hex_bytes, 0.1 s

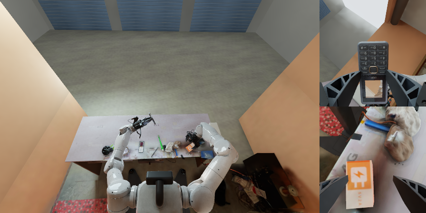R 305 1171 473, -29 95 -15, -51 -2 86, 79. L -66 953 615, 89 -34 32, 3 -64 -77, 51. Camera 1246, 1 78 62, 100 -1 0

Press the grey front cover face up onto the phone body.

7F07D27FE8178047EB000800800800800800800E18
